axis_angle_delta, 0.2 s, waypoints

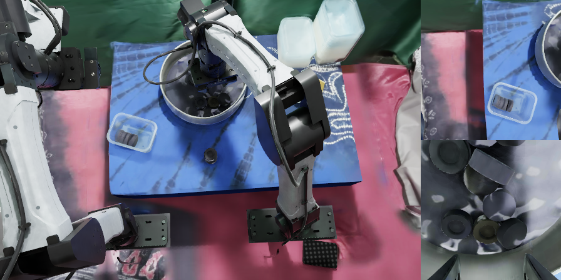R 335 -29 101, -2 -1 -100, 23 -97 0, 46. L 277 239 306, 46 -1 -89, -2 -100 1, 98. Camera -46 -12 869, 30 0 -95, -5 -100 -1

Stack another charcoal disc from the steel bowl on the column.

right position: 1.3 -0.3 0.2; rotation: 0.08 -0.24 -0.97 2.5; gripper: 4.6
left position: 0.0 0.0 0.0; rotation: 0.04 -0.97 -0.26 0.1
